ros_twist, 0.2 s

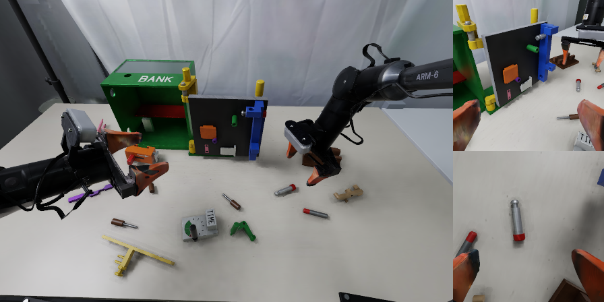R 337 -205 83, -5 24 -97, 97 24 0, 99. L 277 145 194, 63 -73 -26, -76 -65 -2, 100. Camera -14 -12 481, 72 0 -70, 0 -100 0

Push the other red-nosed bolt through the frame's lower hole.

right_twist: {linear: {x: -0.012, y: -0.007, z: -0.027}, angular: {x: -0.14, y: -0.09, z: 0.34}}
right_gripper: {position: 0.100}
left_twist: {linear: {x: 0.000, y: 0.000, z: 0.000}, angular: {x: 0.00, y: 0.00, z: 0.00}}
left_gripper: {position: 0.100}
